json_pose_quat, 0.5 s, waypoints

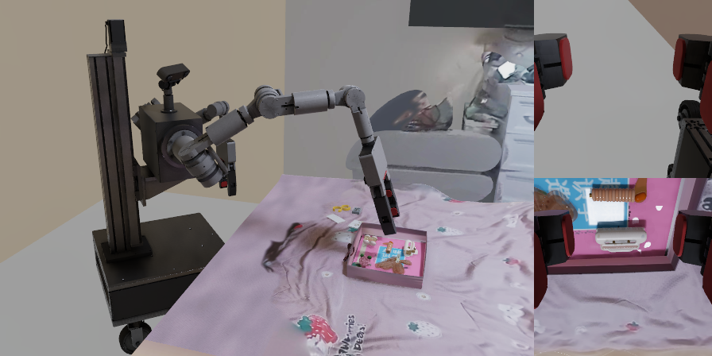R 646 -737 106, 29 -17 -94, 67 74 7, 106. L 465 425 -160, 2 -1 -100, -3 -100 1, 106. Base. Head -52 38. Camera -406 -2050 859, 38 86 -34, 91 -41 0
{"right": {"position": [0.646, -0.737, 0.106], "rotation": [0.167, 0.362, 0.917, -0.026], "gripper": 0.106}, "left": {"position": [0.465, 0.425, -0.160], "rotation": [0.007, 1.000, -0.014, 0.009], "gripper": 0.106}, "base": [0.000, 0.000, 0.000], "head": [-0.909, 0.662]}

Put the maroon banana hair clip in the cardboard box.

{"right": {"position": [0.450, -0.701, 0.101], "rotation": [-0.004, 0.367, 0.930, -0.001]}, "left": {"position": [0.465, 0.424, -0.160], "rotation": [0.005, 1.000, -0.014, 0.007]}, "base": [0.000, 0.000, -0.003], "head": [-0.907, 0.662]}
